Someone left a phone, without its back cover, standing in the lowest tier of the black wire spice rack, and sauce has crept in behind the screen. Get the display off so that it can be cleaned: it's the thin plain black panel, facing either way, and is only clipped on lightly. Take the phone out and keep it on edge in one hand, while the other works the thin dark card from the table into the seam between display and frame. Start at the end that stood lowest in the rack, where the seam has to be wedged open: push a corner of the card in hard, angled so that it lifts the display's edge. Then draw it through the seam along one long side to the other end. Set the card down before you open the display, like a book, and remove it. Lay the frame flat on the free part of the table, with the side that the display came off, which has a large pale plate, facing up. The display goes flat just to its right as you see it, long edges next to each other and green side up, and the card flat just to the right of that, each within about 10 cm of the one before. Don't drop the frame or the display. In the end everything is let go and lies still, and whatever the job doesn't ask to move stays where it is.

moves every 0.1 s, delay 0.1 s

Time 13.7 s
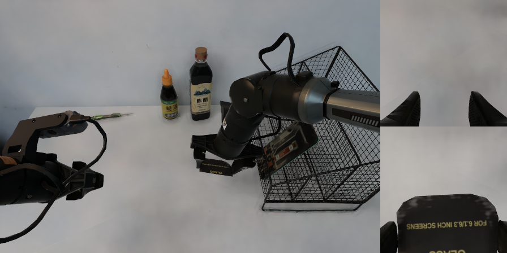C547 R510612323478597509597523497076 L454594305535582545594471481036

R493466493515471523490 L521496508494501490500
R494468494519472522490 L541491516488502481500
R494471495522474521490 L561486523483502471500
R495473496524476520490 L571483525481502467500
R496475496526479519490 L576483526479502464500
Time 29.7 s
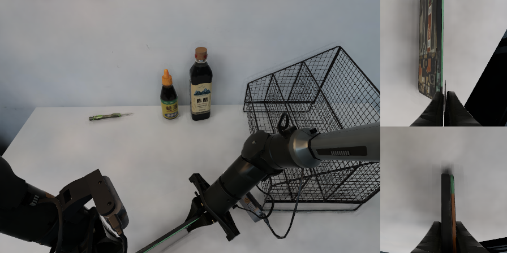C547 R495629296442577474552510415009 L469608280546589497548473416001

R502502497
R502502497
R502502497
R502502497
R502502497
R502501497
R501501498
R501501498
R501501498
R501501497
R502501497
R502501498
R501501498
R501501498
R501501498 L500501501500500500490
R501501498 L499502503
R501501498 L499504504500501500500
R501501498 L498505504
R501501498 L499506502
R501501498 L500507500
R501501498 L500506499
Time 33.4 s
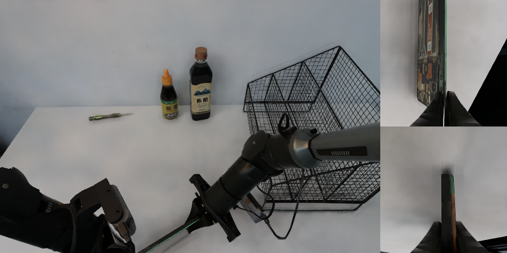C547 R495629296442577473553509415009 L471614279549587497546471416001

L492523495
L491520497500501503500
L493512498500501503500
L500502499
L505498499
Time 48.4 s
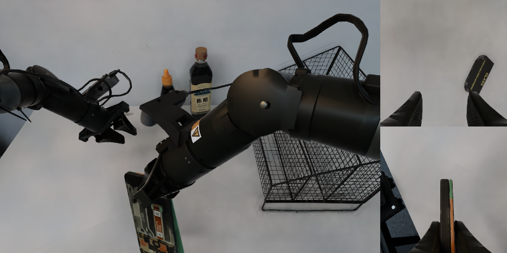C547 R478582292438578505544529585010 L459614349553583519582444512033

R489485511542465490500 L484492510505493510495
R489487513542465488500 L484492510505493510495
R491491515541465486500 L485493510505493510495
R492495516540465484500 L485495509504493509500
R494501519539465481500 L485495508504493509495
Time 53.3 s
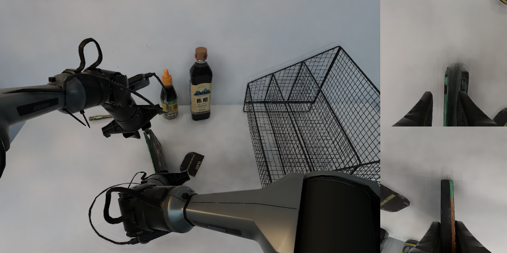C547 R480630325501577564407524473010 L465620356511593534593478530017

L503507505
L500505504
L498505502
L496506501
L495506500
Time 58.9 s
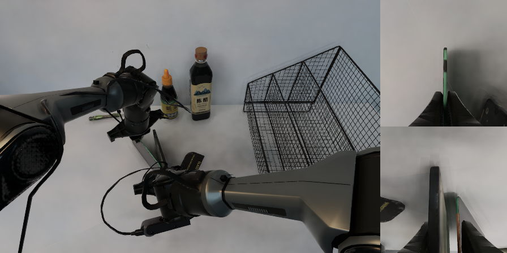C547 R482629326480578559404496474022 L457626357480595524583503556002

R500507500500499499490 L483488499
R502506501500499499490 L486488498
R504506501500499499483 L490490497
R505507500499500499487 L492492497
R504507499499500499495 L494493497
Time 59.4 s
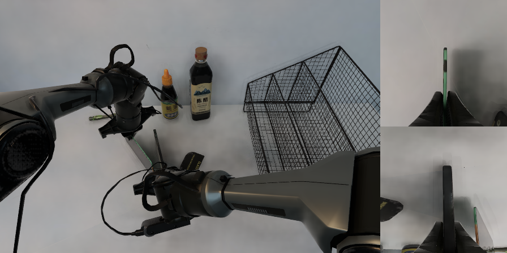C547 R481629327480578560404496473006 L453625357480595523583504556002

R504507499499500499495 L495493498
R504507499499500499495 L495492498
R504507499 L495492499
R504507499 L495493499
R504507499 L495493499
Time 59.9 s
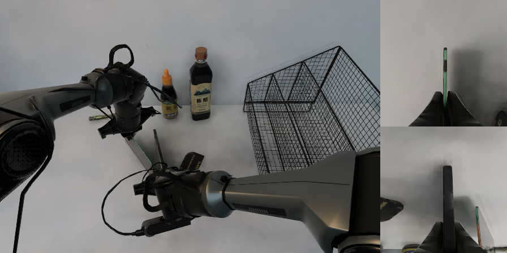C547 R481629327479577560404495473006 L453625357480595523583504556002

R504507499 L495492499
R504506499 L495492499
R504506500 L495492499
R503506499 L495493499
R503506499 L495492498
R503506499 L496493499
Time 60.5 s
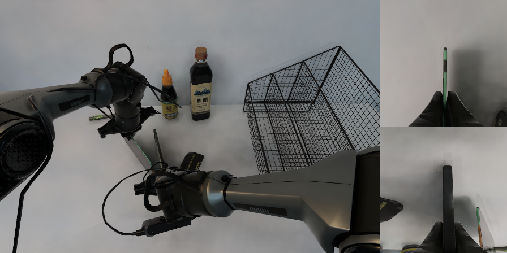C547 R482629327479577560404495472006 L452625357480595523583504556002

R503506499 L496495499
R503506499 L497495499
R503505500 L497495499
R503505499 L497495499
R503505500 L497495499
R503505500 L497495499
R503505499 L497495499
R503505499 L497496499
R503505500 L498497500
R503505499
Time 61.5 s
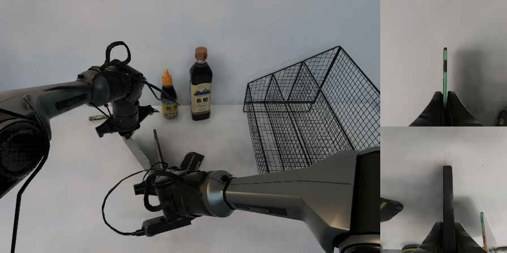C547 R482629327479577560404495472006 L452623357480595523582504557002

R503505499
R503505500
R505500499 L501500501501501498499
R507494499 L502500501502502496499
R511486499 L505502501504505491499
R513477499 L508505502507508486499
R515472499 L512506504509512480499
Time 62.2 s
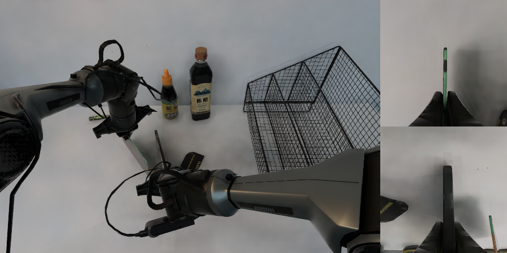C547 R484628326479579558404496472006 L452623356485596524584499555002

R516468500 L514506506511514476499
R516467501 L515505507512515474499
R516467500 L516504507513514474499
R514470500 L515503507514514474499
R513472500 L515503507514514475499
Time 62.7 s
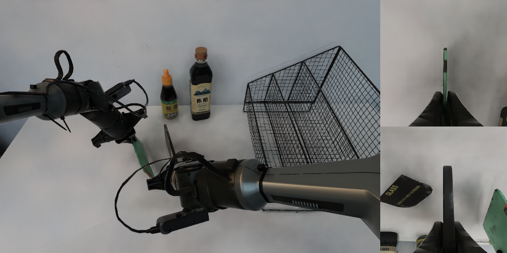C547 R491620324480579557404496472006 L458626356525591533586463536002

R509476501 L513502507514514475499
R506480502 L513504506514514475499
R503484502 L512509502510513477499
R501487502 L513511499508512479499
R500488502 L510513499505508485499
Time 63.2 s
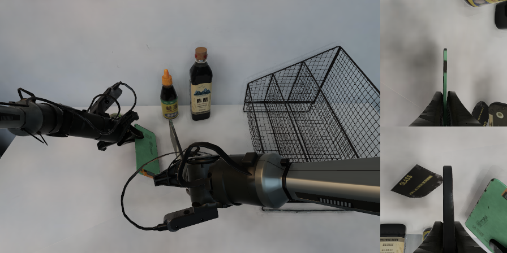C547 R494616324480579557404496472006 L464626359560569541572431511002

R499488503 L507514498502505491499
R499487503 L505513497500502496499
R499487503 L503511497
R499487503 L503508497499500498514
R499487503 L504506497499500497506
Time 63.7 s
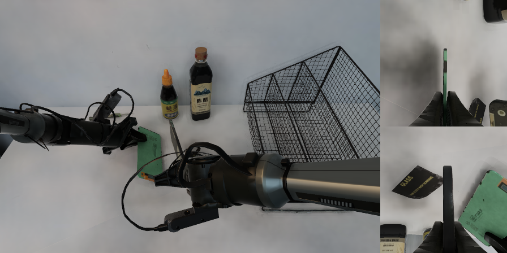C547 R494616323480580557404496472006 L466629360568561540565425505003

R499487503 L505505496498500496514
R498489503 L505505496498501496510
R497492503 L506505496498501495527
R497495502 L506505496498500494521
R498496501 L505505497499500494530
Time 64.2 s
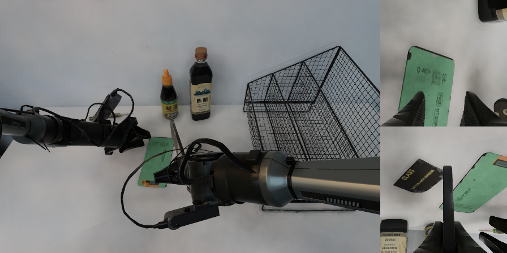C547 R494614324480579558404496473006 L467628360570558540562422504033

R498496501 L505505497499500493521
R498497501 L504506497499500493525
R498497501 L504506496498500493517
R498497501 L501506496498500495509
R498497501 L499506495498501497500
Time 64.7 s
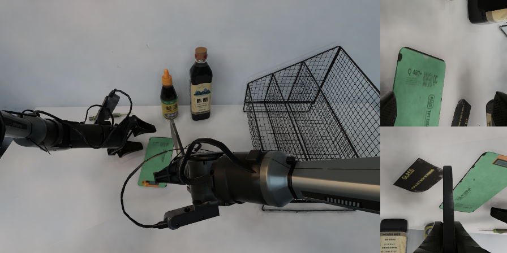C547 R494614324480579558404496473006 L468627360574553541556418503074

R498497501 L490506494498501498500
R498497501 L483506493
R498497501 L478506492
L477507491
L479498491
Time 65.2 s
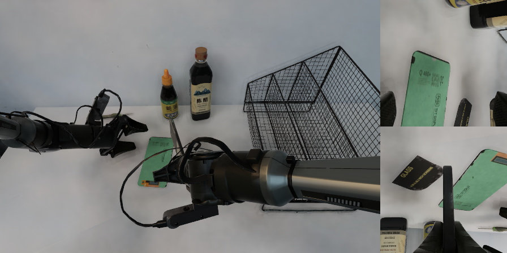C547 R494613324480578559404495473006 L462627360575551542555416504074

L481488492
L472479490496492501500
L462472489496483503500
R496499501498502504494 L448473484494472506500
R491498502496504509494 L438479481492465508500
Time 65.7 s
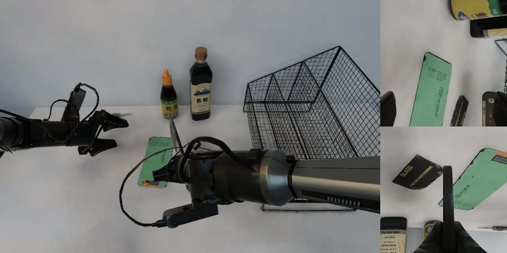C547 R494613324479578559404495473006 L449618357569553549556418511074

R482497504492508519494 L432482480491461509500
R474496505489511527494 L430482481491459508500
R467496506487513532494 L435484482492462507500
R464497506486514533494 L441487482493465507500
R463500506484514533494 L457493486494474506500
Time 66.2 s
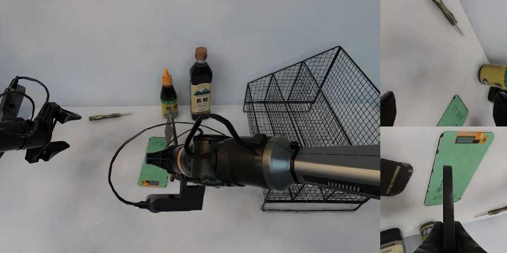C547 R487610326466577554407466489006 L420608350530565570549427547074

R463501507484514533494 L470497489495482504500
R462502507483514533494 L483502493496490502500
R462501507483514534494 L491504495497495501500
R451503511479518543494 L496505497498498501500
R440503515476523552494 L497504498
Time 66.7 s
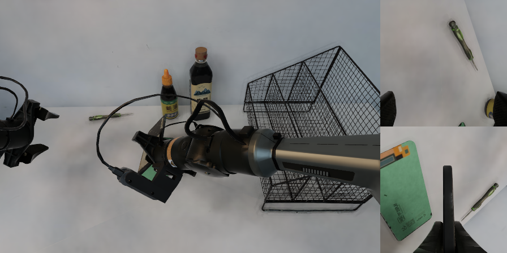C547 R473611329444568548431430519006 L411605347514568572542430558074

R442504515477522550494 L498504498
R450503514481520543494 L498504498
R462501510486515534494 L498504498
R467500507490511528494 L498504498
R479498504495507518494 L498504498
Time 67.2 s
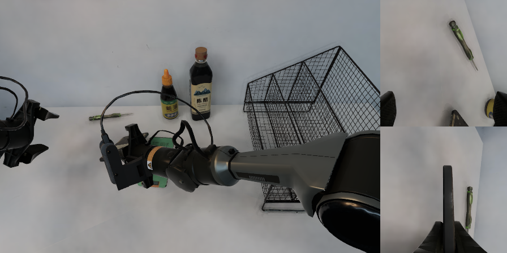C547 R453615334427544552487416553006 L411605347514569571542431558074

R489497502498504511494 L498504498
R495497501500502506494 L498503499
R496497501501501504494 L499502499
R496498500501500503494 L499502499
R496498500501500503494 L499502499
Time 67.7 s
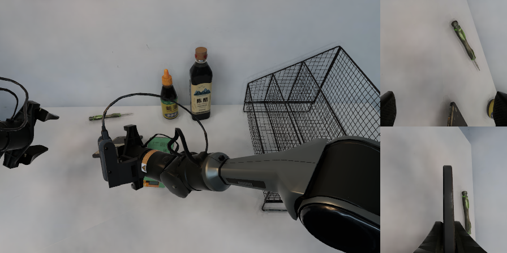C547 R450615335425539554497417556006 L411606347513569571542431559074

R496499500501500503494
R496499500501500503494
R496499500501500503494
R496499500501500503494
R496498500501500503494
R496498500501500503494
R497498500
R497499500
R497499500
R497499500
R497498500
R498498500
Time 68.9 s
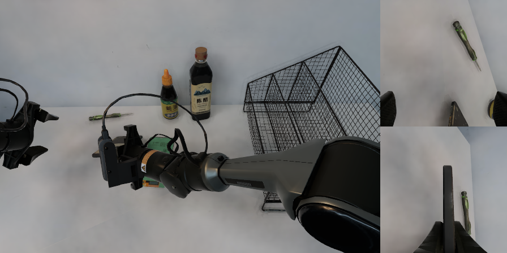C547 R450615336425538554499417556006 L410606347513569571542431559074

R498498499
R498499499
R498499499
R498499499
R499502500
R500504501
R501510503
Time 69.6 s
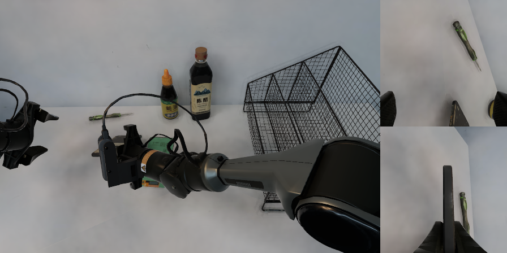C547 R449615336425537554500417556006 L410606347513569571542431559074

R503515505
R503515505
R504513505
R504508504500501501514
R503505503
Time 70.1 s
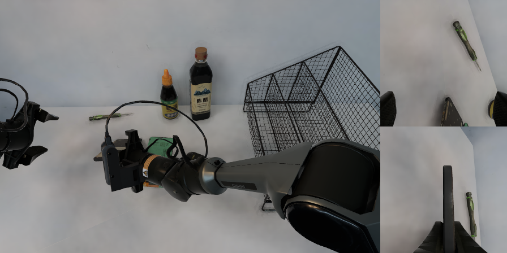C547 R449619336424536554499417555008 L410606347513569571542431559074

R503506502500501500511
R503510501
R504513500499501499521
R504515500499500499520
R504517499499500499530
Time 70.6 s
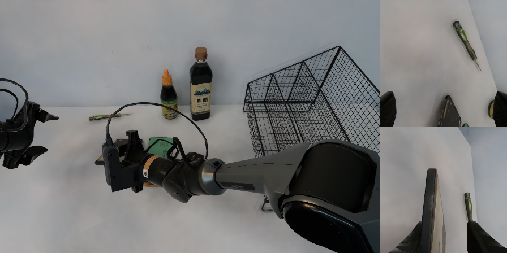C547 R449619336423535554500416554035 L410606347513569571542431559074

R504520499498501499521
R504523499498501499530
R504525500498501499521
R504523500498501499518
R504518499499501499509
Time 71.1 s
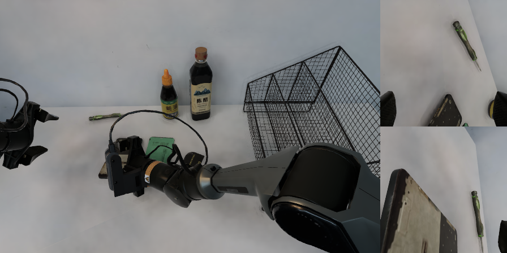C547 R449625336423535554500416554081 L410606347513569571542431559074

R504512494
R504508488
R505507482
R503504475
R503498472
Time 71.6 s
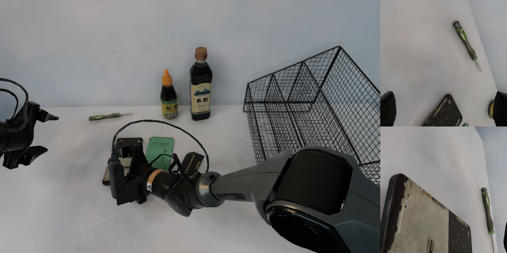C547 R450629333424536554500416555088 L410606347513569571542431559074

R503493472
R508484471
R513477470
R527476464
R539477460
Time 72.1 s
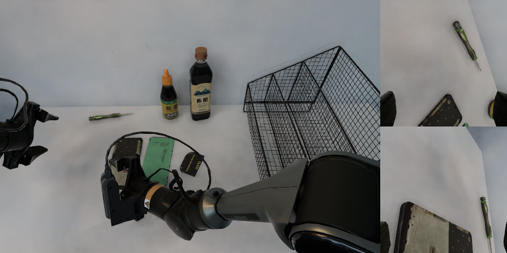C547 R452622320424535554500416554088 L410606347513569571542431559074

R547480457
R550481456
R546483460
R542485463
R532490474
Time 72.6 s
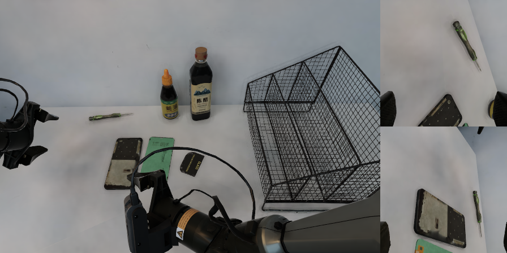C547 R468612303423534554501416554088 L410606347513569571542431559074

R524494482
R515500491
R509503495
R506505498
R506505498
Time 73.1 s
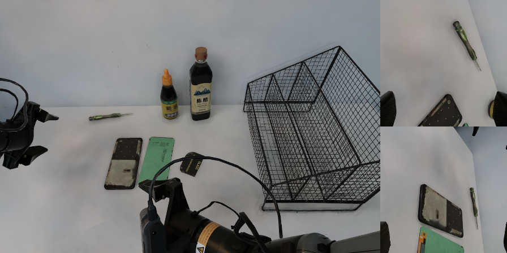C547 R474608297423534555502416554088 L410606347513569571542431559074

R506505498
R506505498
R505505499
R505505499
R504504499
R504503499
R504504499
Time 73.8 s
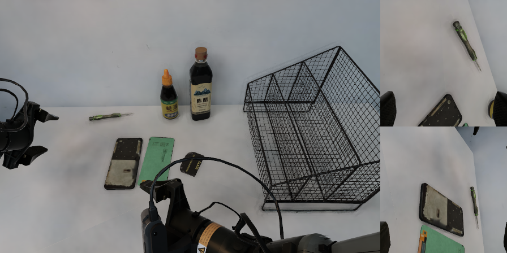C547 R475608297424534555501416554088 L410606347513569571542431559074

R503503499
R502503499
R502502499
R502502499
R502502499
R502503499
R502503499
R501502499
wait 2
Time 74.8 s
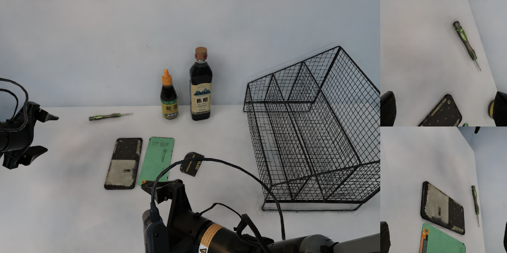C547 R476609297424535555501416554088 L410606347513569571542431559074

hold
hold
hold
hold
hold
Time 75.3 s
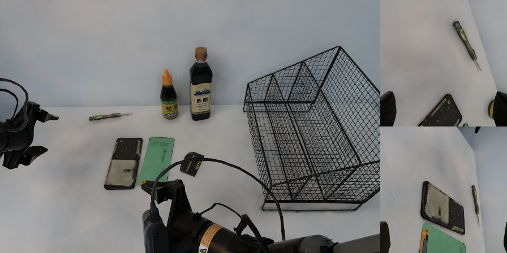C547 R476609297424535555501416554088 L410606347513569571542431559074

hold
hold
hold
hold
hold
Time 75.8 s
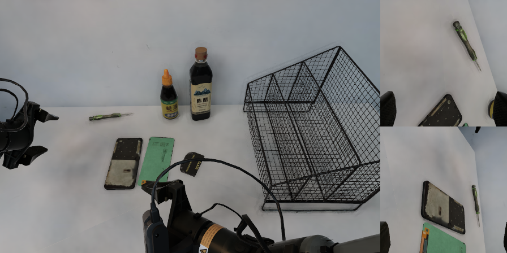C547 R476609297424535555501416554088 L410606347513569571542431559074

done
